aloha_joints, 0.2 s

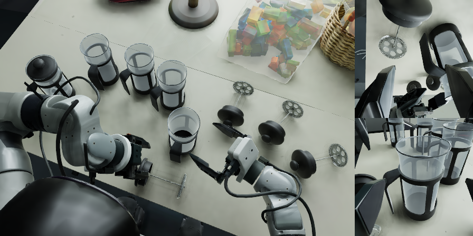R joints -19 -54 26 -3 48 -3 49, 277 -60 123, 30 94 -14, 95 -30 0, 83. L joints -76 58 -48 -37 39 -75 -57, 192 43 129, 25 -37 -89, 92 37 10, 51. Camera 83 -70 686, 37 14 -92, 35 -94 0
[-1.324, 1.008, -0.834, -0.637, 0.687, -1.316, -0.988, 0.61, -0.331, -0.945, 0.450, -0.049, 0.843, -0.047, 0.864, 1.00]

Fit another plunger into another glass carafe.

[-1.513, 0.892, -1.175, -0.660, 0.604, -1.332, -1.167, 0.60, -0.331, -0.945, 0.450, -0.049, 0.843, -0.047, 0.864, 1.00]
